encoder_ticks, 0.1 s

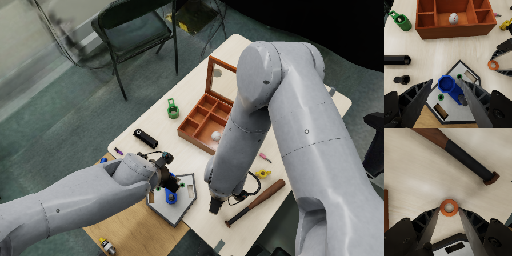R joints 7 -72 -79 -110 -54 -3 18, 237 -197 15, 0 1 -100, -64 77 1, 35. L joints 13 -72 29 -92 -90 31 15, 362 -83 82, 18 -39 -90, -91 -40 0, 54. Camera 91 -19 902, 41 -23 -88, -48 -88 0
2123,1230,1153,795,1436,2015,2249,35,2195,1229,2380,1006,1021,2399,2215,54

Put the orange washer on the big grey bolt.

2164,1237,1148,758,1439,2006,2252,0,2195,1229,2380,1006,1021,2399,2215,55
